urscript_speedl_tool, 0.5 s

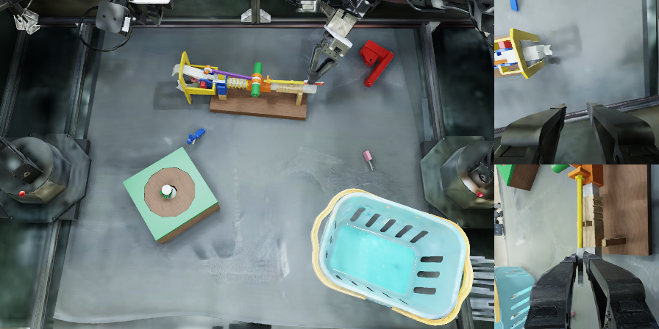R 126 757 453, -54 62 -57, 9 71 70, 4. L -214 687 551, 1 100 0, -97 1 26, 24. Camera 862, -2 95 32, 100 2 0

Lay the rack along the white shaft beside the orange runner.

speedl(in_tool([-0.002, -0.005, -0.001, -0.42, 0.00, -0.25]), a=5) # right
rq_move(255) # right
speedl(in_tool([0.000, 0.000, 0.000, 0.00, 0.00, 0.00]), a=5) # left
rq_move(163) # left
